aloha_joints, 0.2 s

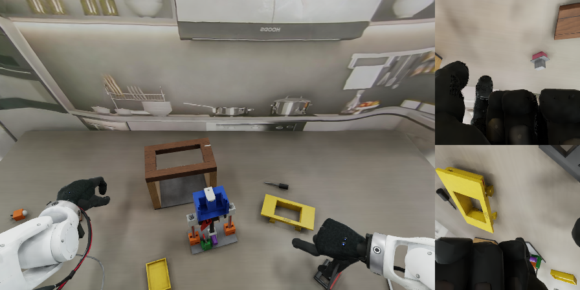R joints -83 -19 45 -96 -76 -20 -25, 369 -248 71, -5 22 -97, -77 -63 -10, 56, tips -36 -115 182, -32 -188 183, -15 -132 119, 0 -126 108, 13 -127 98. L joints 76 -33 -43 -92 15 34 14, 512 324 82, 45 -57 -68, 75 65 -5, 18, tips -7 142 186, -7 168 180, -9 142 118, 2 139 106, 16 129 87. Camera 96 -6 694, 72 1 -69, 3 -100 1
[1.328, -0.571, -0.749, -1.602, 0.261, 0.586, 0.240, 0.18, -0.007, 0.142, 0.186, -0.007, 0.168, 0.180, -0.009, 0.142, 0.118, 0.002, 0.139, 0.106, 0.016, 0.129, 0.087, -1.440, -0.331, 0.790, -1.674, -1.324, -0.347, -0.432, 0.59, -0.036, -0.115, 0.182, -0.032, -0.188, 0.183, -0.015, -0.132, 0.119, 0.000, -0.126, 0.108, 0.013, -0.127, 0.098]

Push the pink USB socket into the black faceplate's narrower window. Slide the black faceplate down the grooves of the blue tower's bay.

[1.299, -0.614, -0.791, -1.528, 0.278, 0.601, 0.173, 0.19, -0.007, 0.142, 0.186, -0.007, 0.168, 0.180, -0.009, 0.142, 0.118, 0.002, 0.139, 0.106, 0.016, 0.129, 0.087, -1.462, -0.301, 0.777, -1.688, -1.382, -0.305, -0.447, 0.58, -0.036, -0.115, 0.182, -0.032, -0.188, 0.183, -0.015, -0.132, 0.119, 0.000, -0.126, 0.108, 0.013, -0.127, 0.098]
